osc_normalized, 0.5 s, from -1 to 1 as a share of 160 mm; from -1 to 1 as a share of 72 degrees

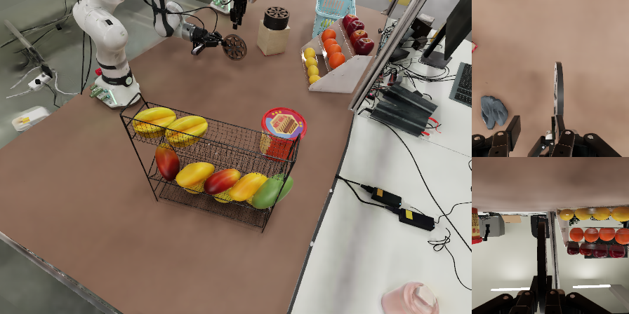R 266 -57 142, 100 7 0, -7 100 -1, 10. L 314 -23 236, 1 -2 -100, 6 -100 2, 49. Camera 855 -1143 871, -23 54 -81, 88 47 6

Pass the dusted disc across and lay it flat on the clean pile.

[0.000, 0.000, 0.000, 0.000, 0.000, 0.000, 1.00, 0.009, -0.099, -0.003, 0.000, 0.000, 0.000, -0.15]
